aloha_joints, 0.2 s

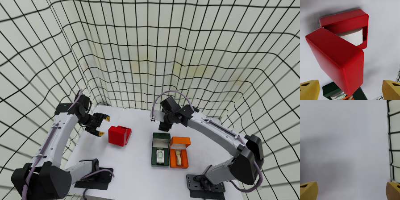R joints 44 87 74 -48 2 -43, 276 -54 174, 37 32 -87, 93 -13 35, 67. L joints 8 65 63 -77 25 -65, 207 271 185, 23 -38 -90, 91 -25 34, 62. Camera -110 7 793, 66 3 -75, 6 -100 2
[0.147, 1.139, 1.105, -1.351, 0.431, -1.140, 0.66, 0.764, 1.517, 1.296, -0.836, 0.034, -0.745, 0.71]

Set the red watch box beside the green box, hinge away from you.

[0.003, 1.227, 1.192, -1.403, 0.303, -1.339, 0.78, 0.647, 1.556, 1.360, -0.909, -0.012, -0.728, 0.83]
